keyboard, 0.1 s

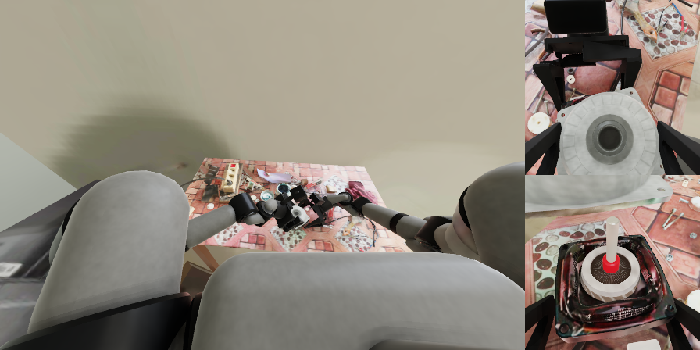R 166 608 335, -85 42 -33, -36 0 93, 84. L 125 515 300, 74 64 22, 29 -1 -96, 74. Base. Camera 633, 0 72 70, 100 0 0

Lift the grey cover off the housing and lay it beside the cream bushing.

L> a25 f1 w5 i1 e4 x41
